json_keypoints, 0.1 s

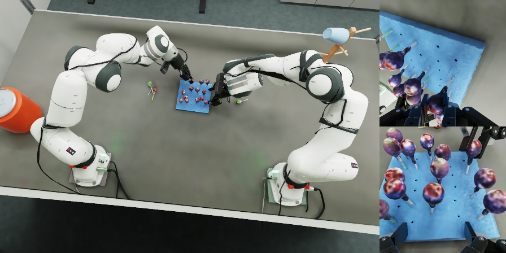R 433 -80 21, 5 67 -74, 100 -7 1, 84. L 499 30 73, -40 -63 -66, 86 -2 -50, 25. Camera -200 -5 1206, 34 2 -94, 9 -100 2
{"right": {"points": [426.4, -160.6, 109.4, 380.8, -76.2, 20.4, 484.9, -83.5, 21.2]}, "left": {"points": [547.4, 105.9, 152.6, 518.8, 29.6, 61.7, 479.6, 30.5, 84.5]}}

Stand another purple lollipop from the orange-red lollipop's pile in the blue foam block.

{"right": {"points": [424.4, -164.4, 91.3, 376.7, -81.4, 2.0, 481.3, -87.7, 1.8]}, "left": {"points": [544.9, 104.5, 145.5, 505.8, 28.0, 61.2, 488.3, 28.8, 70.9]}}
